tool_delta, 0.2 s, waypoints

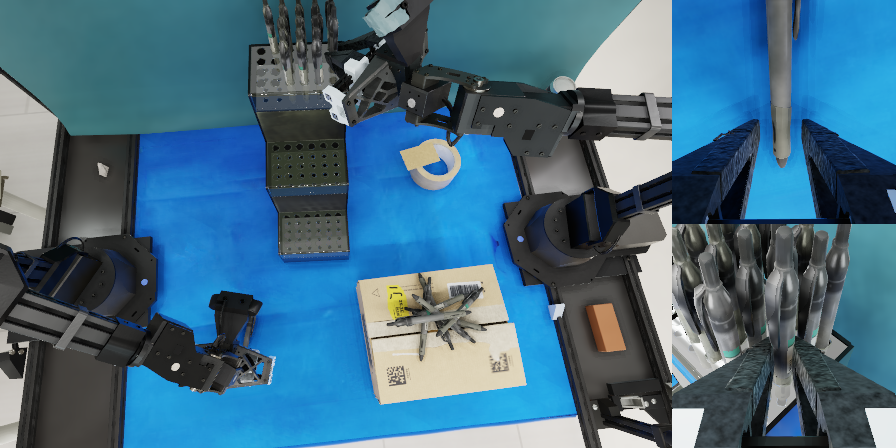R -2 405 360, -70 34 63, 67 0 74, 8. L -186 760 -52, 0 100 -2, 99 0 -15, 22. Camera 779, 0 96 29, 100 0 0

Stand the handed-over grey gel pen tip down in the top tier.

R493499502500500500492 L499500504500500499501
